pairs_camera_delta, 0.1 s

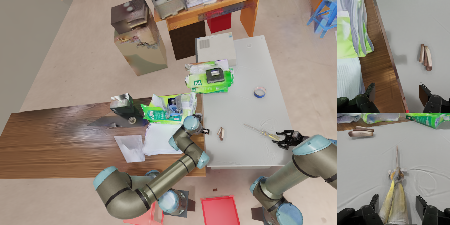R 734 171 1266, -52 -5 85, 53 -80 28, 61. L 204 121 1206, 31 22 92, 92 18 -36, 72. Camera 1359, -24 -46 -85

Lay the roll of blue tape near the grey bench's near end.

R: position x=+0 y=-2 z=-2 rotation rx=+0.0 ry=+0.1 rz=+0.0 grip=+1 | L: position x=+0 y=+0 z=+0 rotation rx=+0.0 ry=+0.0 rz=+0.1 grip=-1
